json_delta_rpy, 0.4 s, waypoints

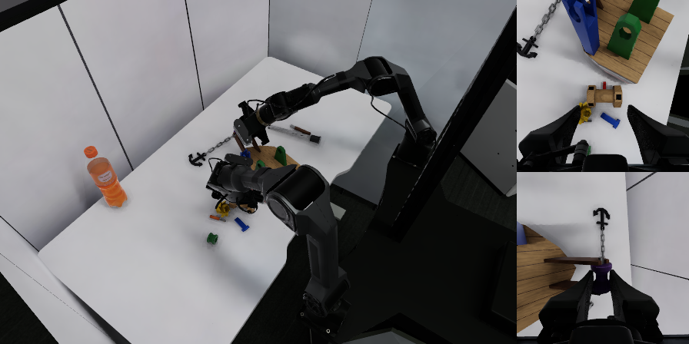R 469 -20 128, 62 1 -78, 77 -20 61, 24. L 342 171 83, 11 -37 -92, -96 -29 0, 80. Camera -38 620 937, 36 -51 -78, -82 -57 0

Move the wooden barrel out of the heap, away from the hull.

{"right": {"position": {"x": 0.0, "y": 0.1, "z": 0.1}, "grip": 0.14}, "left": {"position": {"x": 3.9, "y": -18.6, "z": -41.8}, "rotation": {"roll": 0.3, "pitch": -0.4, "yaw": -1.6}, "grip": 0.81}}
